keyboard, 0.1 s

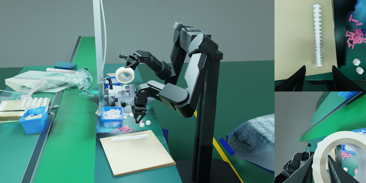R -76 550 1933, -51 29 -81, -21 87 45, 26. L -4 736 1567, -17 98 6, -19 -9 98, 50. Camera 877, 0 34 94, 100 0 0

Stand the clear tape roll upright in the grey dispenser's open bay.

R> d2 r2 w15 k4 e1 l1 x22
